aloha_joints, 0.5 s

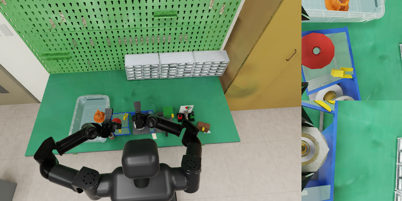R joints -53 -21 72 -95 -110 24 -78, 513 15 199, 58 4 -82, 6 -100 0, 73. L joints -72 68 -90 -123 117 29 52, 456 203 227, 56 -11 -82, -20 -98 0, 96. Camera -109 -39 1425, 53 -3 -85, -8 -100 -1
[-1.260, 1.187, -1.572, -2.146, 2.035, 0.498, 0.914, 0.90, -0.934, -0.369, 1.261, -1.651, -1.918, 0.423, -1.360, 0.68]

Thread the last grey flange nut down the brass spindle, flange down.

[-1.259, 1.186, -1.574, -2.146, 2.039, 0.499, 0.915, 0.91, -0.954, -0.371, 1.290, -1.651, -1.930, 0.396, -1.353, 0.50]
